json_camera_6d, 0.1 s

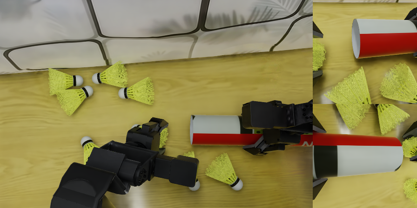R 204 61 826, -44 20 87, 1 -97 23, 66. L 8 73 822, 36 -18 91, -10 97 23, 52. Camera 844, 0 -31 -95
{"right": {"position": [0.204, 0.061, 0.826], "rotation": [-0.896, -0.109, -0.430, 0.009, -0.973, 0.230], "gripper": 0.066}, "left": {"position": [0.008, 0.073, 0.822], "rotation": [0.927, 0.176, -0.331, -0.102, 0.968, 0.230], "gripper": 0.052}}

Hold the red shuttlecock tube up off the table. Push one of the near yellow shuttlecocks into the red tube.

{"right": {"position": [0.185, 0.052, 0.811], "rotation": [-0.876, -0.105, -0.471, -0.005, -0.974, 0.227], "gripper": 0.025}, "left": {"position": [-0.005, 0.059, 0.806], "rotation": [0.862, 0.159, -0.481, -0.060, 0.975, 0.216], "gripper": 0.049}}
